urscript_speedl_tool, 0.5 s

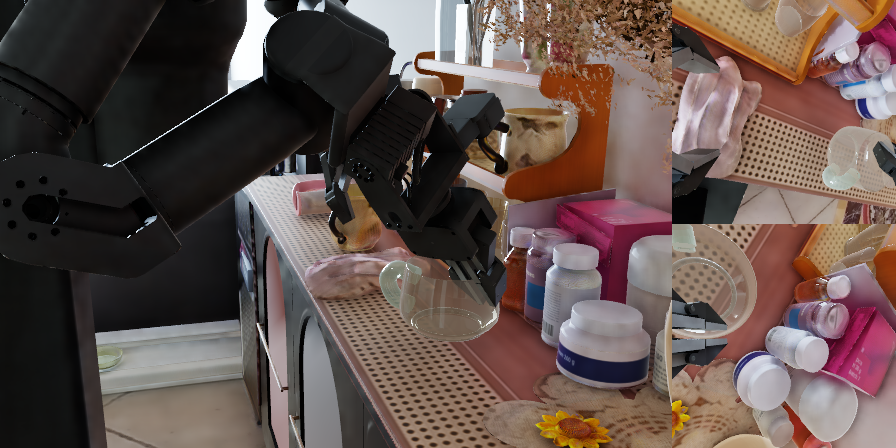R 157 269 701, 51 80 30, 67 -15 -73, 9. L 50 265 984, 29 87 -41, -82 0 -57, 77. Camera 363, 0 27 96, 100 1 0

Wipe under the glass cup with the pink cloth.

speedl(in_tool([0.001, 0.000, -0.003, 0.00, 0.00, 0.00]), a=5) # right
rq_move(255) # right
speedl(in_tool([-0.003, 0.004, 0.027, 0.00, 0.00, 0.00]), a=5) # left
rq_move(66) # left
